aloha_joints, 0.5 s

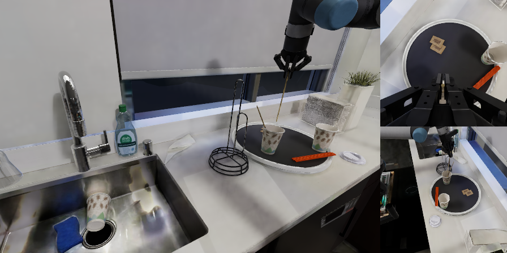R joints -194 -75 74 -109 -104 34, 677 -89 359, 26 -31 -91, -77 -64 0, 4. Camera 129 555 457, 84 -35 -41, -37 -93 3
[-3.382, -1.305, 1.292, -1.899, -1.811, 0.593, 0.04]

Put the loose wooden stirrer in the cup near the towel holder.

[-3.381, -1.272, 1.486, -2.126, -1.810, 0.596, 0.00]
